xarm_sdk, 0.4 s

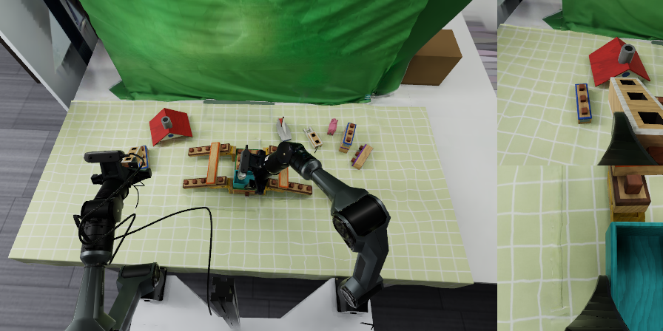R 313 18 102, 1 50 -87, 100 -1 0, 52. L 274 343 260, 82 13 -55, 17 -99 2, 31. Camera -83 -6 977, 45 3 -89, 5 -100 0
right.set_servo_cartesian([313.4, 17.7, 101.8, 179.8, -29.7, 89.4])
right.set_gripper_position(441)
left.set_servo_cartesian([274.3, 343.1, 260.4, 178.2, -56.4, 11.3])
left.set_gripper_position(264)

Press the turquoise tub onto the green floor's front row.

right.set_servo_cartesian([310.2, 20.3, 98.6, 179.8, -29.8, 90.0])
right.set_gripper_position(97)
left.set_gripper_position(0)
